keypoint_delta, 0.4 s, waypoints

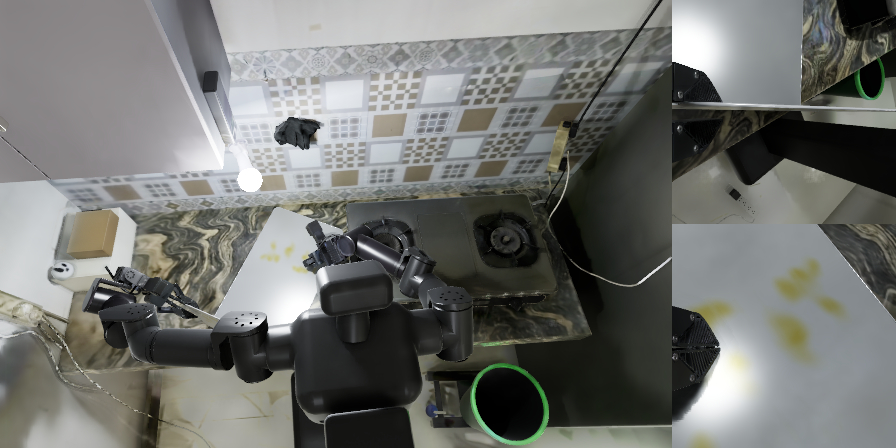R -146 1479 604, -49 86 13, 74 33 58, 0. L -491 1280 348, 62 73 -27, -38 -1 -92, 13. Camera 1501, -1 88 47, 100 2 0

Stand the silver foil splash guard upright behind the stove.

R506506500505503500506502500 L500499507505500512496499488
